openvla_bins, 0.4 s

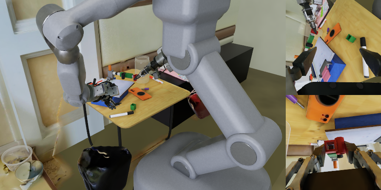R -40 -109 1438, -70 45 56, -36 45 -81, 42. L -124 -1 1198, 48 1 88, 23 96 -13, 88. Camera 713, 0 -88 -48

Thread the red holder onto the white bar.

123 127 130 128 128 128 0 128 128 128 128 128 128 255
